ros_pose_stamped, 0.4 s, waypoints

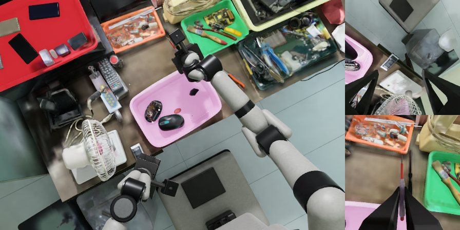R 634 -127 78, 59 8 -80, 15 -99 1, 10. L 296 174 143, -3 -1 -100, -69 73 2, 89. Camera 320 58 1102, 12 -6 -99, -46 -89 0
right_pose: {position: {x: 0.6336, y: -0.1271, z: 0.0777}, orientation: {x: -0.947, y: -0.071, z: -0.312, w: 0.018}}
right_gripper: {position: 0.0099}
left_pose: {position: {x: 0.2955, y: 0.1742, z: 0.1435}, orientation: {x: 0.370, y: -0.929, z: -0.002, w: 0.016}}
left_gripper: {position: 0.0893}

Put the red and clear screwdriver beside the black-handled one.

right_pose: {position: {x: 0.6467, y: -0.1239, z: 0.0484}, orientation: {x: -0.947, y: -0.019, z: -0.320, w: 0.005}}
right_gripper: {position: 0.0000}
left_gripper: {position: 0.0900}
